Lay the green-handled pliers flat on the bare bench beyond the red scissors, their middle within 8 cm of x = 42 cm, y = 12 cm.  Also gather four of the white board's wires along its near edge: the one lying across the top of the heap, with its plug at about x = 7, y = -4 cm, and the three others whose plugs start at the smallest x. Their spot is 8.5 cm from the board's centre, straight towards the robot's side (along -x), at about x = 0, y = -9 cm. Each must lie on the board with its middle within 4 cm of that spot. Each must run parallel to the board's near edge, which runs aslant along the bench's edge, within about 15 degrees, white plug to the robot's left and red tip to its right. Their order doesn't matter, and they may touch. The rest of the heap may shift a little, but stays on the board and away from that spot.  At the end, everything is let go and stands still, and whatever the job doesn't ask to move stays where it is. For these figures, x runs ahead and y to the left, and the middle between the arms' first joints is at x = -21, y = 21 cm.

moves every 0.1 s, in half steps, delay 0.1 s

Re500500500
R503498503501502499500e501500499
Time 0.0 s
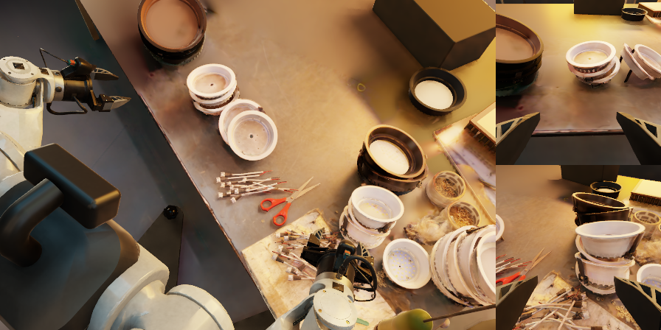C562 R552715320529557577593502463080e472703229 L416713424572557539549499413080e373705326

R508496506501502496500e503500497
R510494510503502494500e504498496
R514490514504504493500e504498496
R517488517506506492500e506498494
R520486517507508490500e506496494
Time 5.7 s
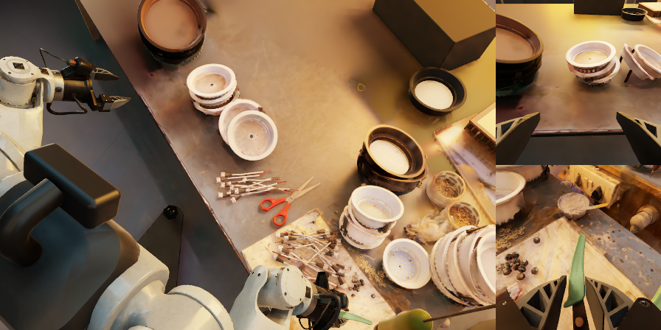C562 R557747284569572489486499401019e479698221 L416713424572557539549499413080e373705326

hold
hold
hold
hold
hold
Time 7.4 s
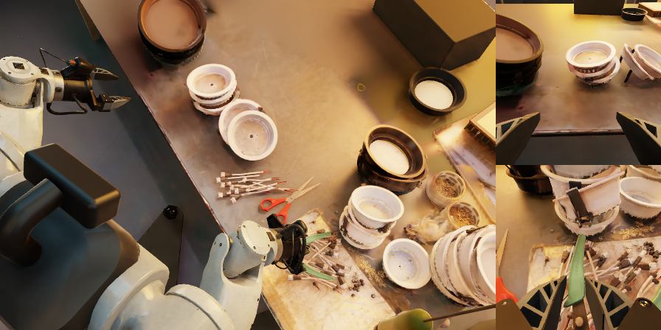C562 R535738328560573534548501412019e480705234 L416713424572557539549499413080e373705326

R485496637501442499490
R508498637501448496490
R524496639501454496490e633480582
R543498636500460494490e637466590
R566492634502464490490
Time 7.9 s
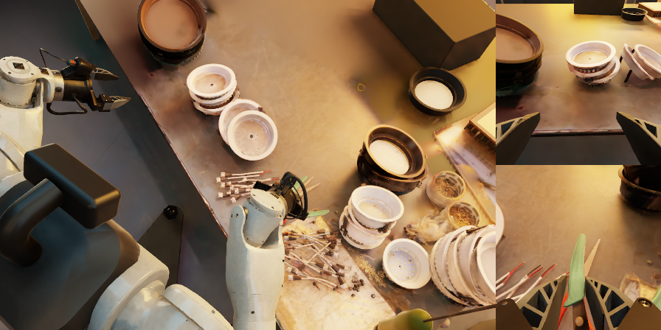C562 R530741362535574558584503446019e503704249 L416713424572557539549499413080e373705326

R570494632502468493490
R569496631501470496490
R570494632503470494490e576428616
R567492635503470494490e561418625
R565500615502476493490
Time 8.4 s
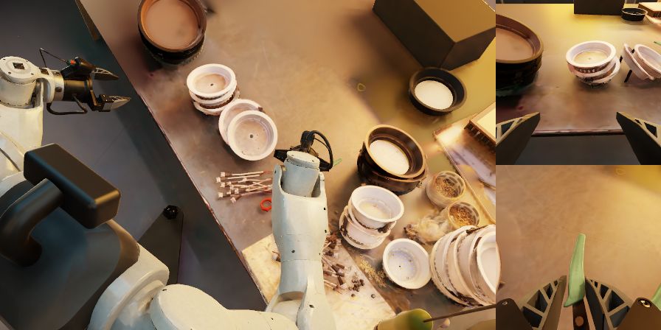C562 R541745394516573567597502474019e523692273 L416713424572557539549499413080e373705326

R555508600503482494490
R526534558500490497490
R512546527
R500542508
R499532501
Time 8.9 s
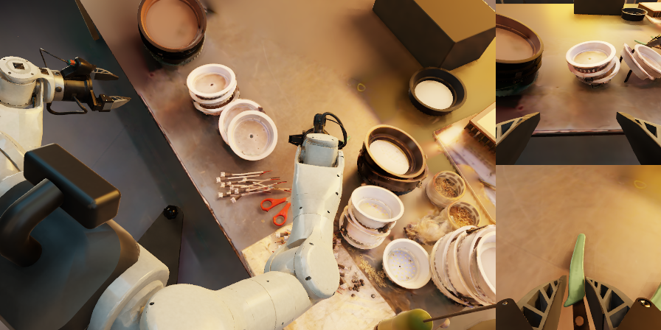C562 R550753410510572569599500485019e524683293 L416713424572557539549499413080e373705326

R499512501500500500515
R500504500500500500515
R501502499500500500513
hold
hold
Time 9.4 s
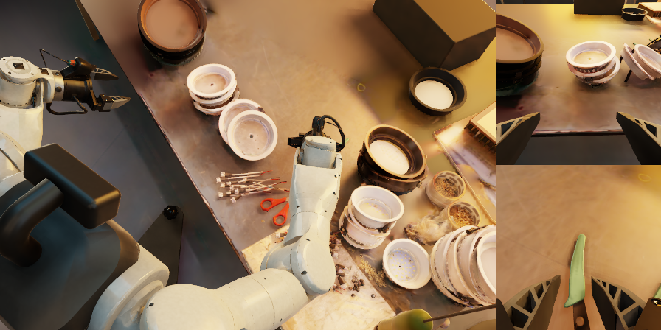C562 R550755410510572569599500485032e523683294 L416713424572557539549499413080e373705326

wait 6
R499486499
R497470497
R492450486496488501500
R485442473490476504500
R484444457482460504500
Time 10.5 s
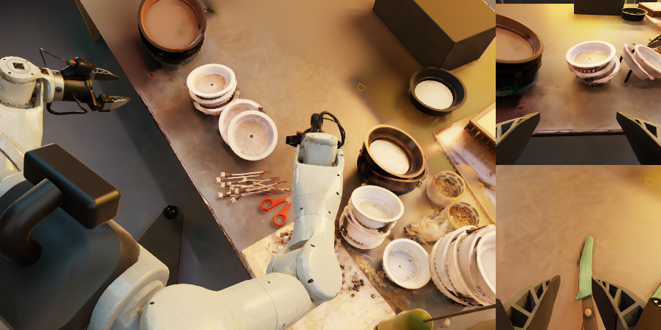C562 R546750408504574567600502492032e527681292 L416713424572557539549499413080e373705326

R477454447476448504500
R478456440470442501495
R478452440469438500495
R478450443468438495494
R475448446469438491500
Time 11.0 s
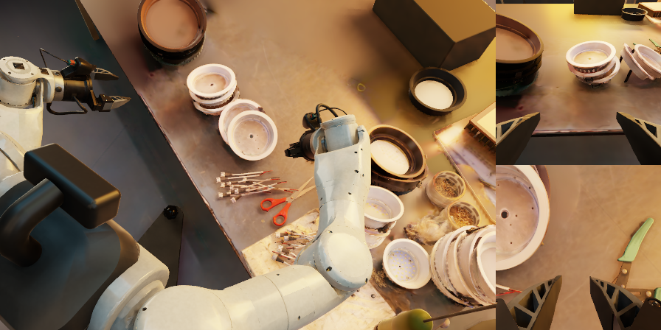C562 R536742391471588537591513541028e535666294 L416713424572557539549499413080e373705326

R464450449470436490495
R463452447469438488500
R470452443468440487500
R475452440466438485500
R495452435462444487495
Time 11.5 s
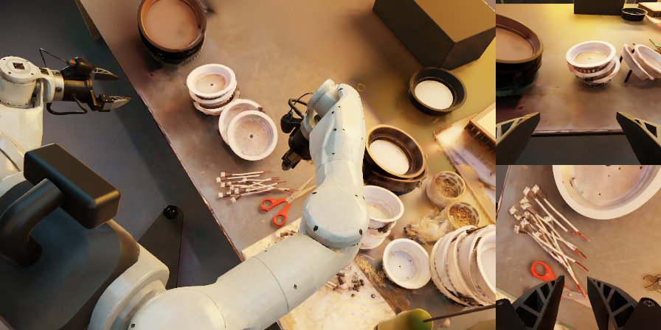C562 R528733372470595490557526577024e532650305 L416713424572557539549499413080e373705326

R508450431459448487495
R526452444463462485495
R539448454468470484500e401406576
R544452465473478484500e387434573
R541458471478480486500e389456564
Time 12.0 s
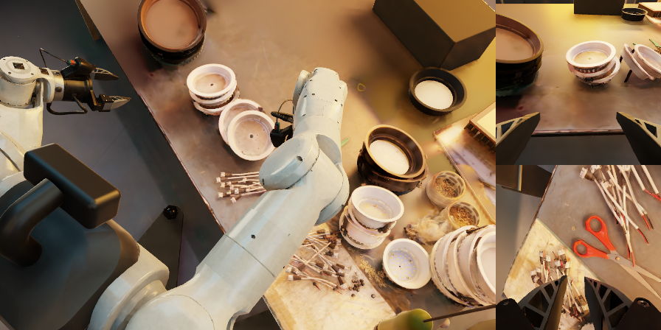C562 R530725355484587453533550580018e520633318 L416713424572557539549499413080e373705326

R552460450480468483500e417450538
R559462429482454481500e446428513
R539484423503446492500
R522500425524440499500
R509500432535442508500
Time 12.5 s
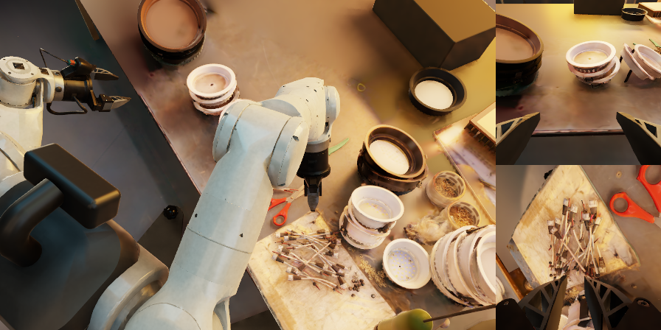C562 R542722340511584447507552585018e505616322 L416713424572557539549499413080e373705326

R502504442538444516500e507390429
R498510443538448522500e539416420
R491518445539452529500
R492518446532458530500
R492520449528462531500
